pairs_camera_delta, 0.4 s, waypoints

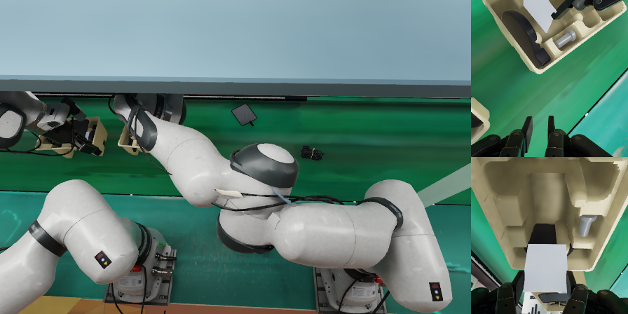R -374 -126 957, -61 29 73, -12 89 -45, 54. L -493 -23 911, 37 44 82, 68 47 -56, 23. Camera 931, -3 -46 -89

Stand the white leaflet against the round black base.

R: position x=-2 y=+4 z=+12 rotation rx=+0.1 ry=-0.2 rz=+0.1 grip=-40 | L: position x=+0 y=+0 z=+0 grip=+1
